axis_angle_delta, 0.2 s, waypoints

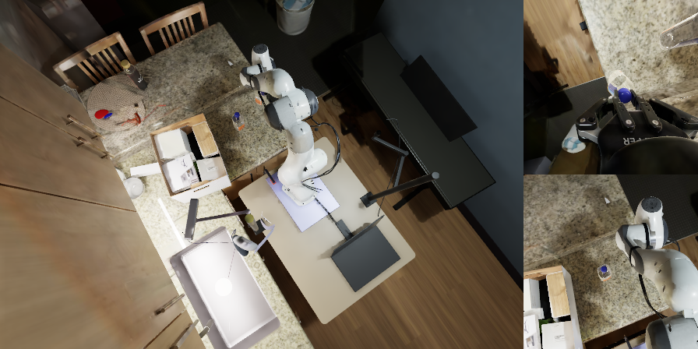R 578 -140 167, -1 0 -100, 35 94 0, 31. Camera -165 346 1631, 19 -13 -97, -55 -83 0

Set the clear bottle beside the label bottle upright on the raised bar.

position: -0.1 -0.2 0.2; rotation: -0.78 0.10 -0.62 0.1; gripper: 0.0
